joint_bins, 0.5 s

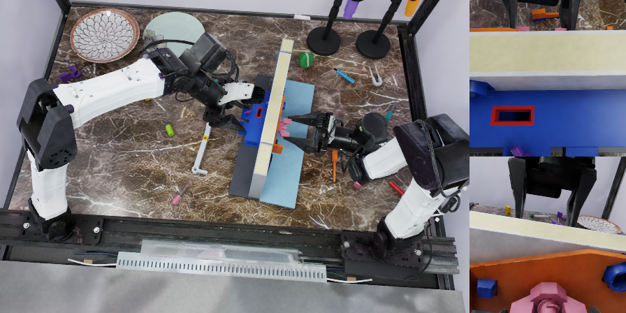R joints 23 104 20 85 -62 -10, 255 -153 147, 15 99 1, 97 -15 19, 47. L joints -48 116 99 -40 32 40, 268 -33 164, -10 -70 -71, -99 15 0, 59. Camera -156 -26 926, 39 1 -92, 6 -100 2

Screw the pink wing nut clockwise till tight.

128 129 128 130 128 169 95 128 128 128 128 128 128 129
